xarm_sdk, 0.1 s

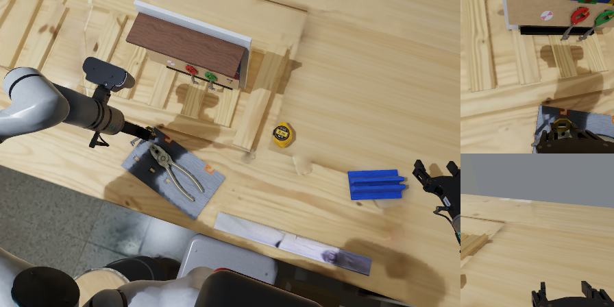R 422 -333 159, 79 19 -58, 26 -96 4, 64. L 312 319 78, 18 -20 -96, -14 -98 17, 28. Camera 173 51 794, 21 7 -97, 32 -95 0
right.set_servo_cartesian([422.5, -333.2, 158.8, 176.1, -54.2, 18.3])
right.set_gripper_position(850)
left.set_servo_cartesian([312.2, 318.7, 77.6, 169.8, -11.5, -5.9])
left.set_gripper_position(371)

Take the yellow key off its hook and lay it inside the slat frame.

left.set_servo_cartesian([292.0, 338.8, 70.0, 172.8, -5.7, -10.3])
left.set_gripper_position(200)
